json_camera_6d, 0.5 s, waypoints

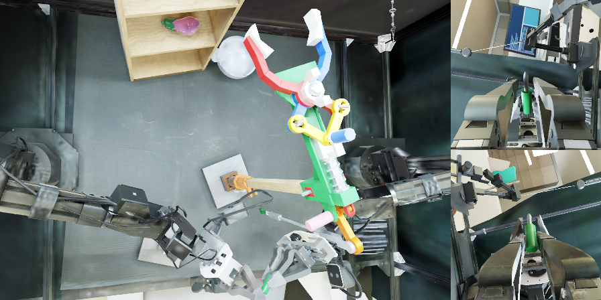R 81 240 549, -72 58 -38, 27 -26 -92, 12. L 57 261 536, 80 59 8, -26 22 94, 17. Camera 850, 26 -7 -96
{"right": {"position": [0.081, 0.240, 0.549], "rotation": [0.638, 0.770, -0.030, 0.275, -0.264, -0.925], "gripper": 0.012}, "left": {"position": [0.057, 0.261, 0.536], "rotation": [-0.537, 0.776, -0.331, -0.257, 0.223, 0.940], "gripper": 0.017}}

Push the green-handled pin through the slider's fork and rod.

{"right": {"position": [0.096, 0.228, 0.547], "rotation": [0.629, 0.776, -0.054, 0.279, -0.290, -0.916], "gripper": 0.000}, "left": {"position": [0.051, 0.255, 0.535], "rotation": [-0.536, 0.777, -0.330, -0.257, 0.222, 0.940], "gripper": 0.020}}
